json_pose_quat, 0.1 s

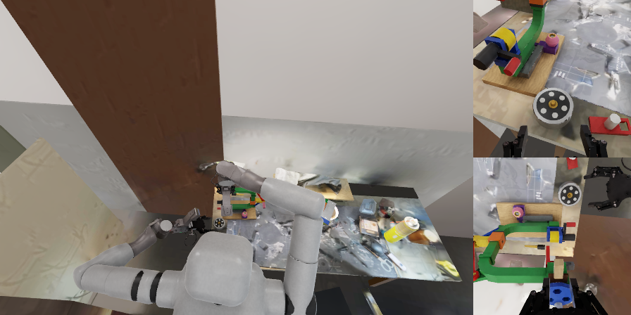R 438 37 293, 25 4 -97, -11 99 1, 26. L 371 126 49, 35 -79 -50, -92 -40 1, 69. Camera -102 -39 1193, 65 4 -76, 8 -100 2
{"right": {"position": [0.438, 0.037, 0.293], "rotation": [0.129, -0.053, 0.990, 0.013], "gripper": 0.026}, "left": {"position": [0.371, 0.126, 0.049], "rotation": [0.276, 0.726, -0.471, 0.418], "gripper": 0.069}}

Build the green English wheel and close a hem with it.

{"right": {"rotation": [0.129, -0.052, 0.990, 0.014]}, "left": {"position": [0.375, 0.114, 0.042], "rotation": [0.276, 0.726, -0.471, 0.419], "gripper": 0.070}}
